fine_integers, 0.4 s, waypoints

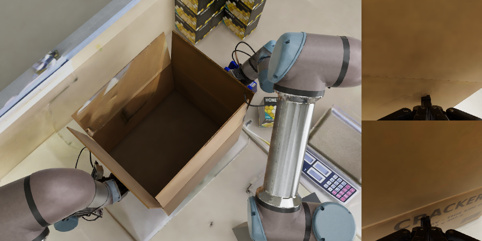R 552 -318 229, 4 65 -76, 100 -9 -3, 0. L 408 139 223, -36 -78 -51, -85 4 53, 0. Camera 167 73 1574, 27 -15 -95, -49 -87 0
55239,-31816,22893,-18957,-17130,-6774,0,40759,13891,22292,16633,-13135,2858,14

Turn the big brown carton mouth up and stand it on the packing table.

55188,-31097,22093,-18884,-16885,-6742,31,41554,13669,22092,16553,-13158,2954,0
